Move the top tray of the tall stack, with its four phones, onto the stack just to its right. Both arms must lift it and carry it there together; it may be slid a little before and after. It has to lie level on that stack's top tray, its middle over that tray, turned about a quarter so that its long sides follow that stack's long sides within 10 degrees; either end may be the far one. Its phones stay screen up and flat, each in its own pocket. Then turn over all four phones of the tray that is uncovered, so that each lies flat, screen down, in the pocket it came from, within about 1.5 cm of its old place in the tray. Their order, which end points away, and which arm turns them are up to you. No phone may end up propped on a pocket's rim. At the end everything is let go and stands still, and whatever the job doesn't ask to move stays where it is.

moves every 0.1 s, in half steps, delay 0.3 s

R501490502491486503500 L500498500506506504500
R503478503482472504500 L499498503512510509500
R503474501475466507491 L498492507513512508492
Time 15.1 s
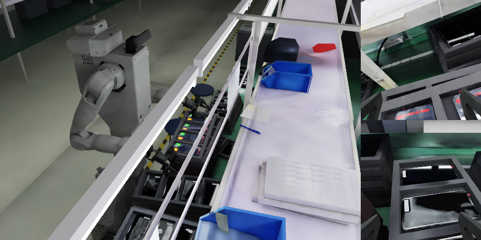C534 R507803572588537472469501405089e358792626 L548785687588536470458531414089e406791753

R502474499475468507491 L500488506513512508492
R504476505477468506491 L499492509513512508491
R507476508477466506500 L497492510513512508495
R511476513475466507492 L495494510513512508493
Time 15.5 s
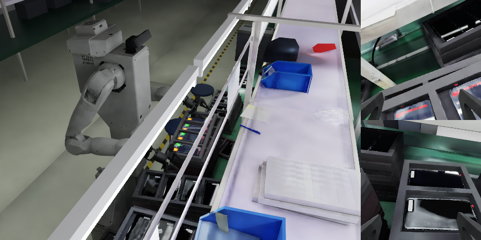C534 R507800574591538484487489401083e354791613 L547785687584543466450534420084e410790759

R512476515474466505495 L493494509513512508495
R513476519476466504492 L491496512513512508493
R513478519476466504495 L489496512514512510495
R514476523476466504493 L488498513514512510493
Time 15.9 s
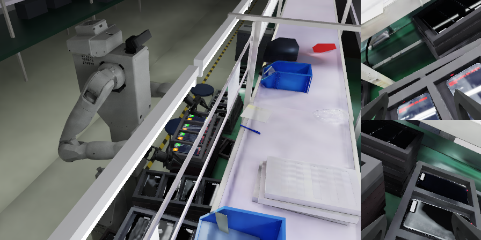C534 R508796577591542500511474404072e352787593 L545785687577551462441537428074e417786769

R515476524476466504500 L488496513513512508495e527476541
R516478528476466504492 L486498514513512508493
R518478528476466504495 L484502514513512508495
R520478527476466504492 L483502517513512508493
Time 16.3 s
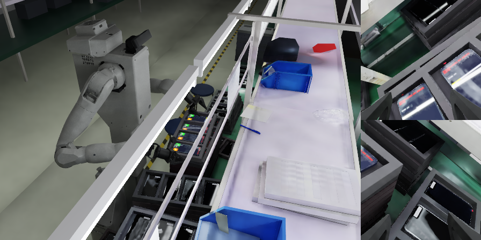C534 R510793582587547514535462415063e355782574 L541785689569560459431538438065e423782778

R522478526476466504495 L481504519514512510495
R523478528476468504492 L476506517514512510493
R525478529475468502500 L476506517516512509495e473530459
R525480529475468502493 L476508517516510509493e466540446
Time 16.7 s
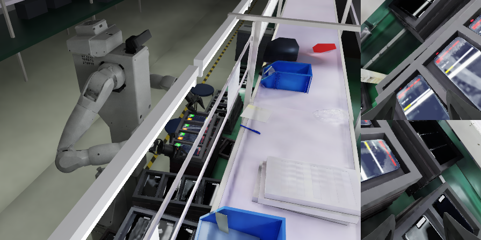C534 R512791590579554528556452432053e363776558 L538785690562567458424538448056e428777785

R527482529475468502500 L476508515511508513495e475532460
R526482525479470501493 L477504512510510511493
R522484514485480501495 L494498513508504504495
R522484515484478502500 L493500515510506503500e505494509
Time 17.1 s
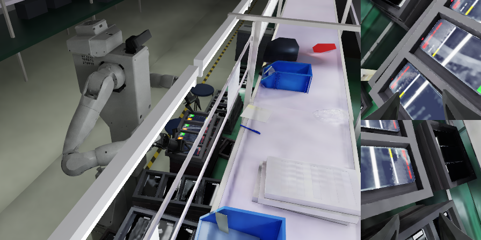C534 R515789598569563536572446456044e374772546 L531787693551576460416537461048e427776786

R519490525482474502500 L481506513509508507500
R516492522486478503500 L486504509506506504500
R526482519485480499500 L490504514510506505500
R526488527479472501500 L482508515512508509500e508492510
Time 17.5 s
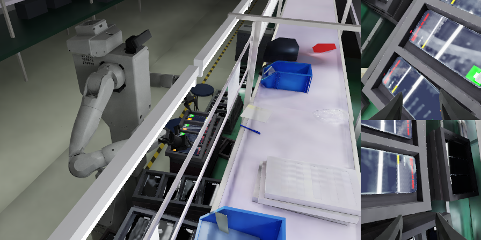C534 R518788603560569540580445475038e385770541 L528788694545580461411534468042e427776786

R525492540480466505500 L478506516513512508500e507490513
R532484537479466501500 L479506514513512506500
R533486533477468502500 L479508514513512508500
R529488534478468504500 L481510517513512508500
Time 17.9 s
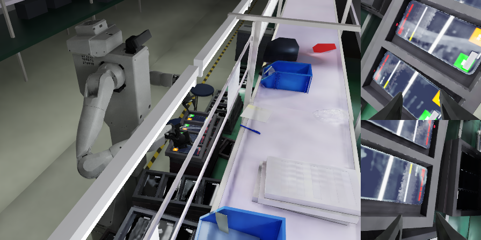C534 R519789609549576542585447498038e397769539 L524789696538585464408531477042e429773790

R530488536480466503500 L481510517513512508500e509494507
R529492534479466501500 L478510516514512510500e503504497
R528494531479468501500 L482508510512510509500
R523496530480468503500 L486506507511512507500
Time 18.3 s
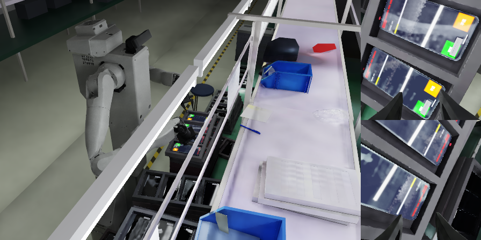C534 R523789617535585540584453526038e413769540 L519790699529590468404527489042e433769794

R523496530480468503500 L489506510513512508500e526488512
R523498528480466503500 L489506512513512508500e529490509
R522500526480466503500 L494504508511512507500
R521502522478468504500e575464503 L493506509512512509500
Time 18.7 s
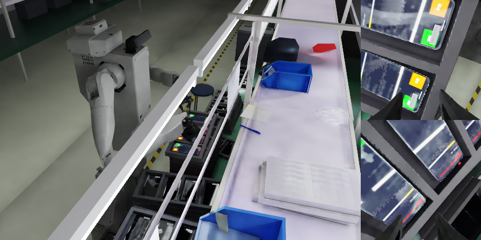C534 R526790623523591533577462552038e427768543 L513793701519595474402520500042e436767796

R519502519478468504500e576454499 L498506511513512506500
R517500513476464504500e576450499 L499504509513512506500
R524496507478468504500 L499504509513512508500
R522490507487480500500 L506500506508506504500
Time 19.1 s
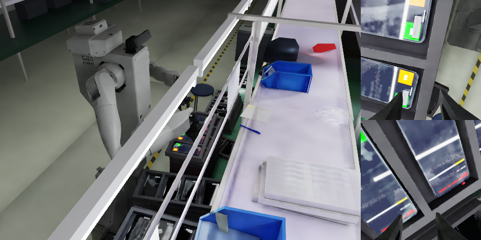C534 R527793629512596524563474573038e440765546 L510795702511598481401513511042e442764799

R514496510490482501500e545458495 L510498505507506502500
R503510508485476505500e550448491 L503504503508508506500e548468515
R508506497484478503500e547444490 L506502504508506504500e550464516
R523490494485478499500 L516496509511506500500
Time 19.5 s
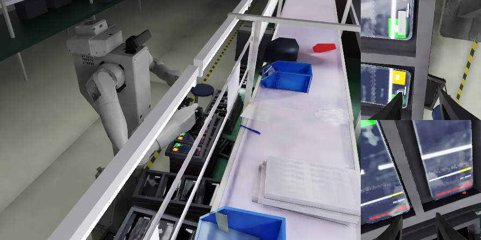C534 R530794630506599514548485586038e452758546 L508796703504599487402506519042e450759802

R518492498483472500500 L511500507512508504500
R508502506486478503500e543452502 L507500502508506504500
R501504508494492502500e528460496 L518494502e526478508
R508492499e514474493 L513496502e515482507
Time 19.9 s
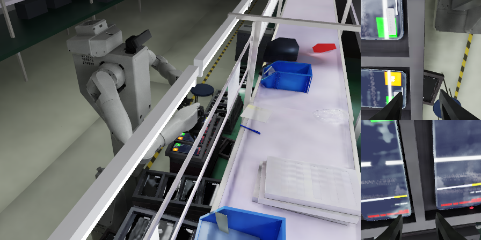C534 R530796630501600503534497594038e459750545 L507797704498600493404500527042e458754804

R518482491 L508496504
R509494495 L506498500
R503498497 L504498499
L506498498
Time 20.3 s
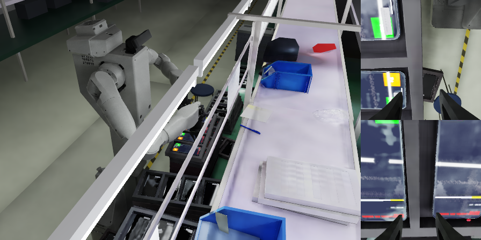C534 R529797632499600499527501596038e463746546 L508797704498600496404499529042e463751804

hold
hold
hold
hold
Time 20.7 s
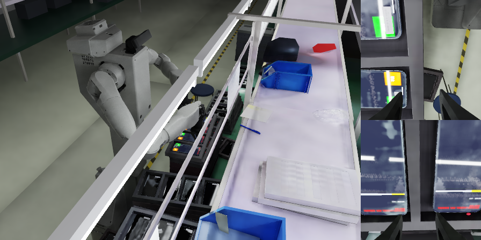C534 R530796631500600499527501596038e464745546 L508797704498600496404499528042e463751804

R505512496 L502514499
R507524491 L504528501
R507534491e505480490 L504538499499498503500
R502538493e507476489 L502540499e495506498
R505524490 L497536499e498500501
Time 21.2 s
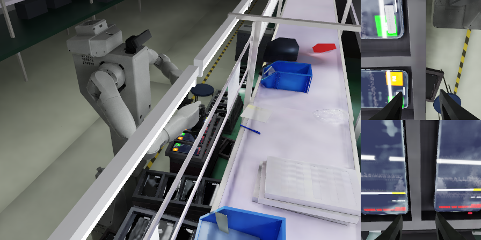C534 R531797630500600499528501596038e464745546 L509798704498600496404499528042e463751804

R513508495 L494526502
R506508498 L499514503
R501506502e509482495 L501508502
R501502502502498499463e509480495 L498504501500500500460
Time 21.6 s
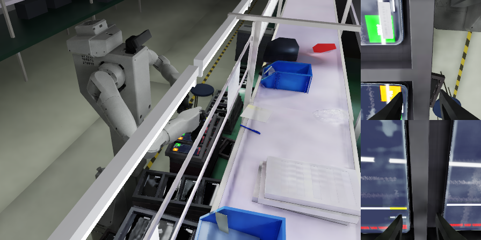C534 R531805629499600499527502596038e464743545 L509805704498600495404499526042e461754803

R500500500500500500463 L500500500500500500460
R500500500500500500478 L500500500500500500473
R502496499500500500486 L502500499499500498481
R502496499500500500486 L500502500500500500481
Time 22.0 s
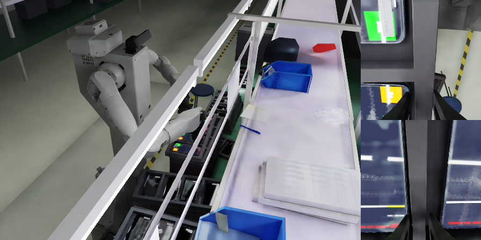C534 R532806629500600499527500596019e464742544 L510806704498600496404499526023e461754803

R502492499500500500486 L500498500500500500481
R500488500 L502492499
R500480500 L502484499
R499472498 L502476499
R502464499e511468490 L502470499
R506458500e514462491 L507468502
R513464500 L511476500e516478509
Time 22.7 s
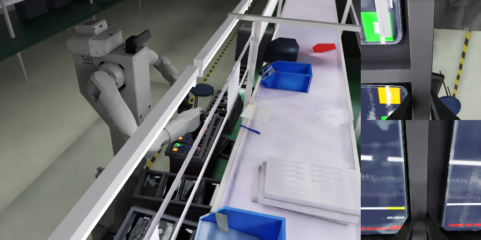C534 R531806629499600500527501596015e465741544 L509806704496600496404497527020e462753803

R511476500 L511486500e513482506
R504488501 L508494504
R504490501 L505496502
R504490501 L505496502
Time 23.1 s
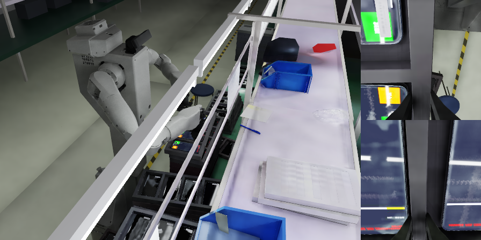C534 R531801629499600499527501596015e466737543 L509802704496600495404497527020e464751804

R504490501 L504496501
R504490501 L504496501
R504492501 L505498502
R503496501
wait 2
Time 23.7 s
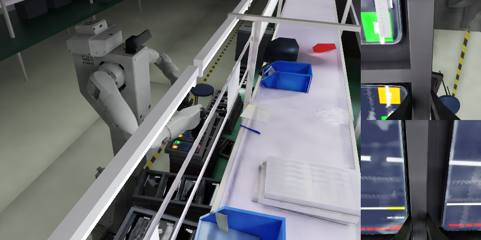C534 R531801629499600499527501596015e466737543 L509801704496600495404498527020e465750804

hold
R492500490500504500490 L502500493500504500490
R484500480500508500490 L505500485500508500490
R470500457500516500490 L517498469499516498490
R460502442500522500490 L523498456499522498490
R468502452500518500490 L520498461499516498490e546512473
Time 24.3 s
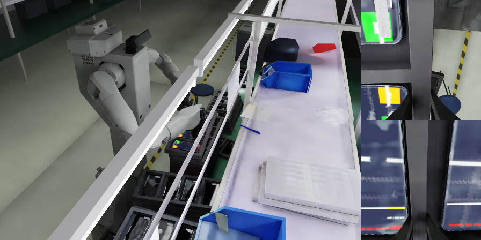C534 R531800628500600499528501596015e465736542 L509801703497600496404498528020e466751804

R468502452500518500490 L523496458500516500490e553508471
R464502447500522500490 L529492456500520500490
R463500449502522499490 L530492453500522500490
R460502440500522500490 L526496442497522499490e555520453
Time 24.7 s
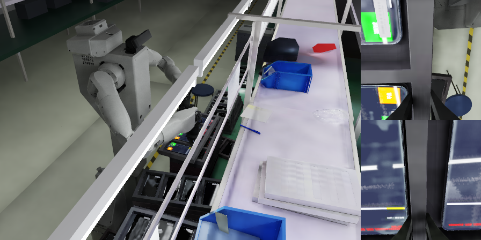C534 R524800619499600499539501592015e457735535 L512802696497600496408499539020e472754798

R455504438500524500490e435484459 L525498438498522501490e564512452
R459504451500522500490 L526494448500522500490e561502457
R462502446500524500490 L533492437500524500490e565508445
R460500440500526500490 L536492428499526498490
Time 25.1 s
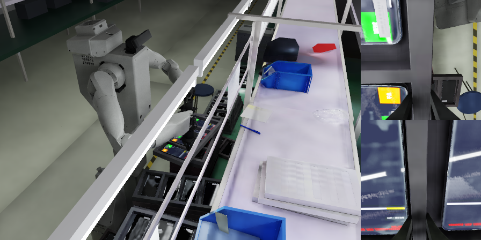C534 R516800610499600499552501585015e447734528 L515802688496600496415499552020e481758791

R462502448500522500490 L529492437500522500490e561504445
R460502446498522501490 L525494434500520500490e563498444
R454504448498524501490 L528490435499524498490
R464504458499522498490 L528490441501522497490
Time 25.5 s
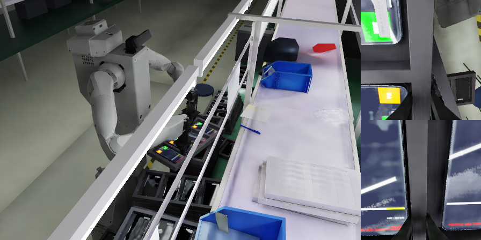C534 R508800600499600500565501576015e435731522 L520802677496600497424499565020e491759782

R464502451499520498490 L525494434499520498490e558490441
R456504452500522500490 L520494429500522500490e566480441
R458506460500522500490 L526490436500522500490e565472443
R463504454498524501490 L532488427499522498490e563480431
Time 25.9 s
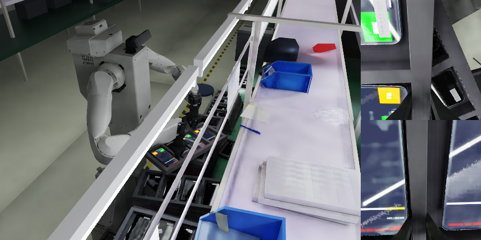C534 R501799591499600499576501565015e424728517 L524802666496600497435499576020e501760772

R464502451497524499490 L532488421499524498490
R462502458500522500490 L524488430502522499490
R458504460501522502490 L517492428500520500490e550476431
R458506460498522501490 L514494425500520500490e555466432
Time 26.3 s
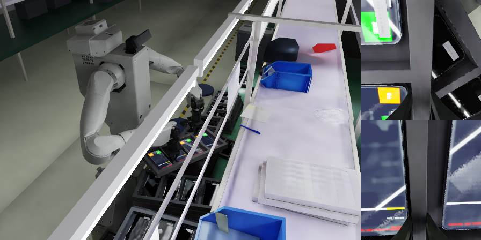C534 R494800584499600500585501553015e413725514 L527802654495600498447499585020e511757762

R461506463500522500490 L525488427501522497490e554462430
R467504461499522498490 L528486422501522497490
R463502460498522501490 L521488421499520498490
R458504466499522503490 L511494424500520500490e537470425
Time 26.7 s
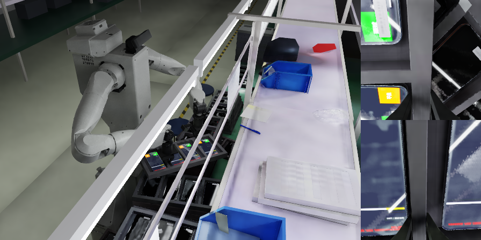C534 R487800577498600500591501540015e403721512 L529803641494600499460499591020e519755749

R458506466499522503490 L509494425502520499490e539458425
R463506468500522500490 L519486421501522497490
R468504464499522498490 L522484418501522497490
R474504475498514501490 L509492446499512498490e522468448
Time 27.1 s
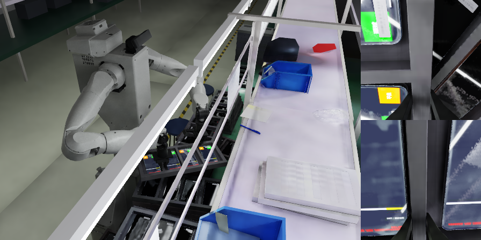C534 R480799569498600500596502526015e393717512 L532803627494600499473499596020e525751735

R472506480499512503490 L503496448500512500490e524462447
R470506481501518502490 L515488442502516499490
R470504470499522498490 L517488422501520497490
R471504472498514501490 L507490440501512497490
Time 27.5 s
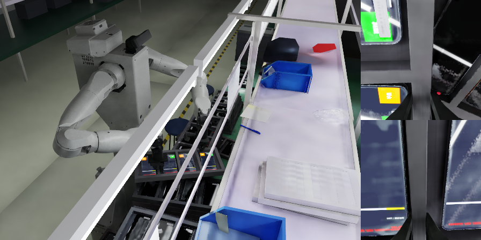C534 R475799564499600500599501514015e385713512 L534803614494600499486500599020e530746722

R472506476499514503490 L502494444501512497490e511466441
R474508480501516502490 L508496440502516499490e511460435
R474508475500520500490 L516490424501520497490
R479506476498512501490 L510488444499512496490
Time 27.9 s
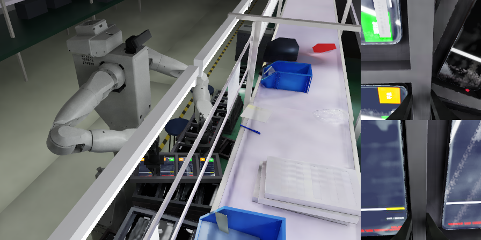C534 R471799559499600500600501503015e379710512 L535802602494600500497500600020e531743710

R484518478499512503490 L509504448499510498490
R489528481501514502490 L517518445502512499490e493486437
R490526484499510503490 L516514456501510497490e494484447
R498536484499506503490 L519516464501504496490
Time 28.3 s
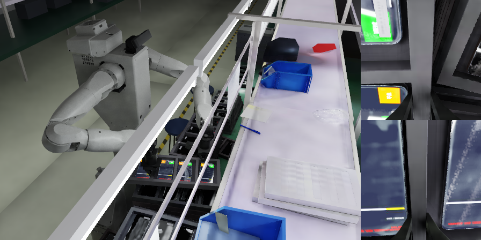C534 R469799555500600500600500492015e375708513 L536803591494600501508500600020e532738698

R511548488500506500490 L529530469501504497490
R514558486 L534546469
R509554488501504504490 L526544476502502499490
R504542494 L517534483
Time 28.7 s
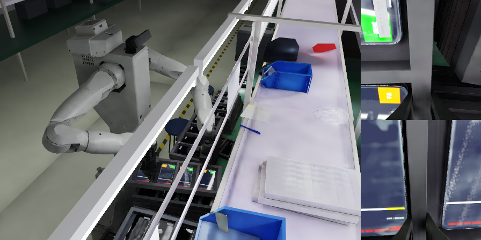C534 R469804551500600500599500486015e376709513 L539807583494600501514500599020e530738690

R501536497501502502490 L516526486502502499490
R501532497 L512520487e482520479
R497530499 L511518490e481522483
R494526502499502504490 L506520494
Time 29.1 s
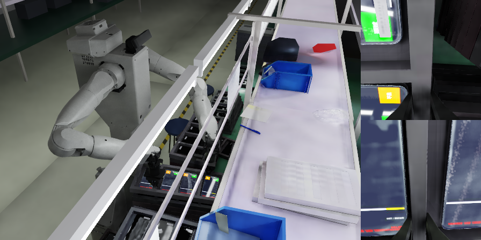C534 R473813549500600500599500484015e381713512 L544815579494600501516500599020e527740683

R491520505e501516504 L503510497
R493518505e499516503 L504508499
R492522503 L506514498
R487528505 L504518499
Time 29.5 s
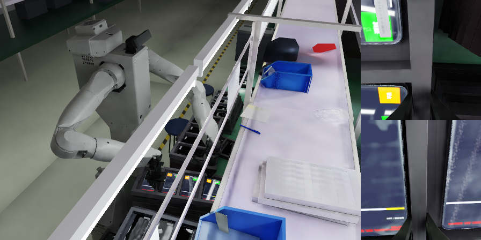C534 R474816548500600499598500482015e383715512 L545819577494600502517499599020e524743680

R489520504 L504516499
R489516504 L504516499
R489516504 L504516499
R489514506 L503516501e491516499
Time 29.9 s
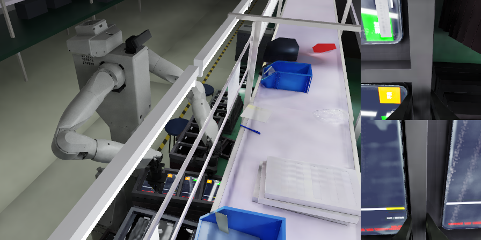C534 R475819548500600499598500482015e383717513 L546819577494600502517499599020e523743679

R489512506 L503514501e492516501
R489510506 L501516502
R487508505 L503514501
R487508505 L503514501
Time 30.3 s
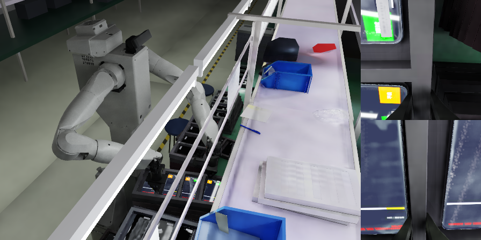C534 R475820547500600499598500482015e384718513 L546819576495600502517499598019e523744679

R489510504 L503514501
R489508506 L503514501
R491506503 L503514501
R494504502 L503514501
R496502501 L503514501
R496502501 L503514501
R496502501 L503512501
R496502501 L503512501
R496502501 L503514501
L503514501
L503514501
L503512501
R498502501500500500516 L503512501499500498515
R498502501500500500516 L503514501499500498515
R498500501500500500514 L503514501499500498513
R505500496 L494510506
R508500493 L492506501
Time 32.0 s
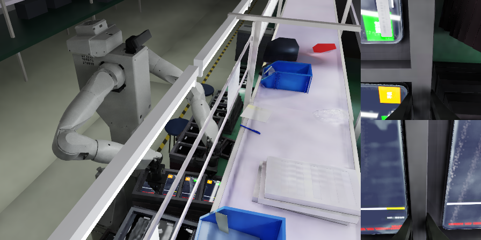C534 R475820548500600499598500482021e384718513 L547820576495600501517500599025e522745679

R508500493 L492506503
R505500496 L494506502
R505488496 L494494502
R505478496 L494484502
R510452503 L497456503
R516428509502500499500 L501426504
